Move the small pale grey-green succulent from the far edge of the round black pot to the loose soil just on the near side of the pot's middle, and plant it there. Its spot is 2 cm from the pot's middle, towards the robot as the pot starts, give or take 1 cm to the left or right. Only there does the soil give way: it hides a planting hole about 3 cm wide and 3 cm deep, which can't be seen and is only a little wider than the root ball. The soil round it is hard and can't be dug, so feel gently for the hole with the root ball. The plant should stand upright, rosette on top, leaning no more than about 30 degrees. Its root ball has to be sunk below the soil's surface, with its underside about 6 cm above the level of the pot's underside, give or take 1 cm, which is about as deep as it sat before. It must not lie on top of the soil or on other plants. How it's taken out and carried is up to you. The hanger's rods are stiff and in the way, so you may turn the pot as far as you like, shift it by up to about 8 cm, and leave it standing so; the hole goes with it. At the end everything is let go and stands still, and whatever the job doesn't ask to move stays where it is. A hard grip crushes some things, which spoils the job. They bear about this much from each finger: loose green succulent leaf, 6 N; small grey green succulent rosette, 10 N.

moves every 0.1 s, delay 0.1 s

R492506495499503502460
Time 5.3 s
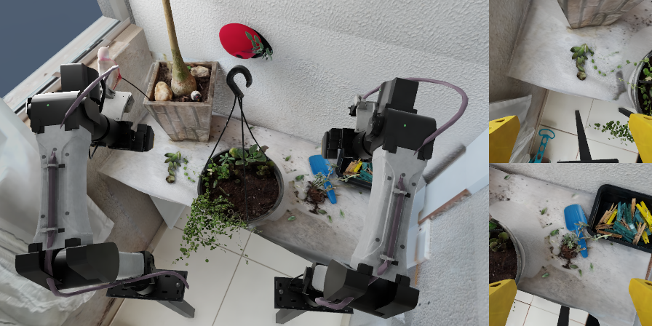C558 R565639347500587550600502497094 L428643355503589545600500493094

R485512490497507505460
R476518484496511508467
R473519481497515509485
R478515484498515508493
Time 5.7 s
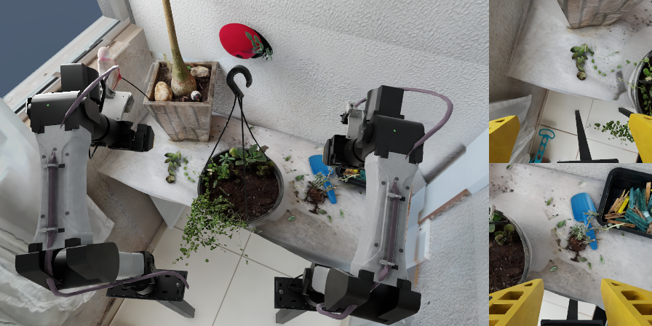C558 R559644343496589545600507494044 L428643355503589545600500493094

R479516485498518509500
R477519486497519509500
R479518486497517508500
R479519487497518508500
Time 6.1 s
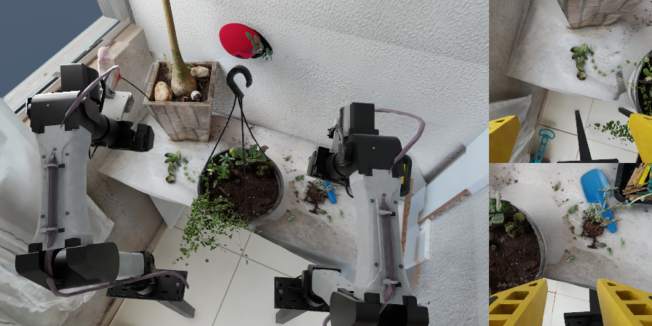C558 R550651338493591542597515481040 L428643355503589545600500493094

R477521487497519509500
R479520488497518508500
R480522489497519509500
R478524490497519509500
